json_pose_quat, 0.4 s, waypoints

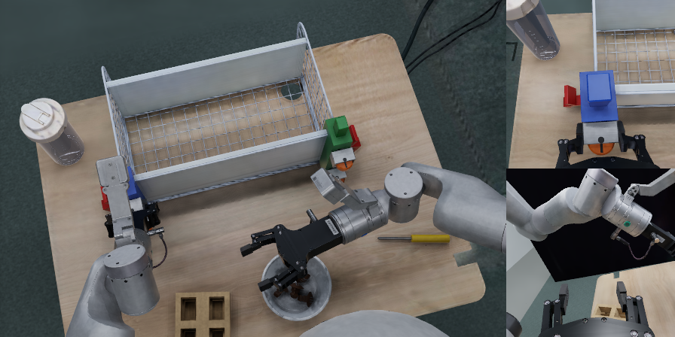R 263 27 249, -20 98 1, 93 19 -32, 60. L 431 214 143, 63 3 -78, 3 -100 -1, 40. Camera 110 77 1217, 30 -8 -95, -25 -97 0
{"right": {"position": [0.263, 0.027, 0.249], "rotation": [0.616, -0.528, -0.464, -0.356], "gripper": 0.060}, "left": {"position": [0.431, 0.214, 0.143], "rotation": [0.010, -0.943, -0.012, -0.332], "gripper": 0.040}}

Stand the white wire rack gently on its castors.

{"left": {"position": [0.432, 0.213, 0.145], "rotation": [0.009, -0.943, -0.012, -0.332], "gripper": 0.055}}
